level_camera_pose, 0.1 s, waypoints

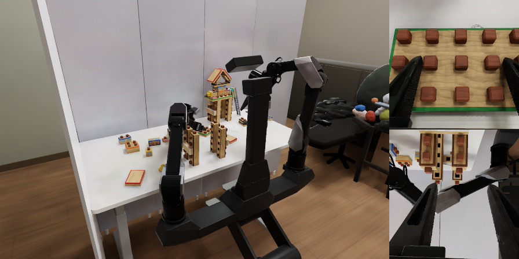R 249 388 1092, -63 71 -32, 46 0 -89, 50. L 24 584 1326, 51 51 69, 80 1 -60, 86. Camera 613, 0 41 91, 100 0 0
R562597523437571468546500411050 L506646582551551569580501440086

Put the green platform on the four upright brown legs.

R562597523436570468545500411052 L506646582551551569580500440036
